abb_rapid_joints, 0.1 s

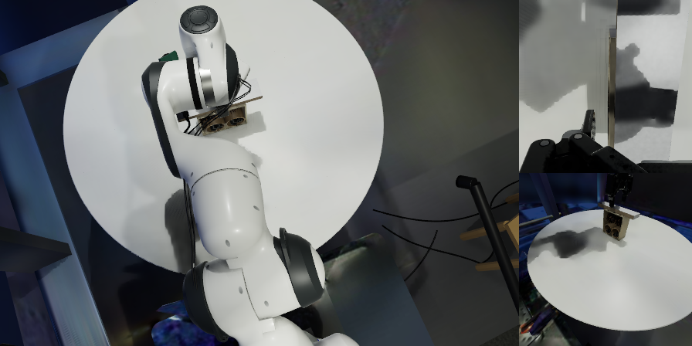R joints 12 29 -22 -87 12 113 83, 682 -65 157, 0 -1 -100, 100 -8 0, 88. Camera 203 19 1212, 23 -10 -97, -38 -92 0
MoveAbsJ [12.4,29.1,-22.3,-87.3,12.4,112.6,83.4], vmax, fine, tool0;
g_MoveTo 88.1;

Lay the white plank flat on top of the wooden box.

MoveAbsJ [14.4,22.1,-22.3,-92.8,7.8,114.5,76.6], vmax, fine, tool0;
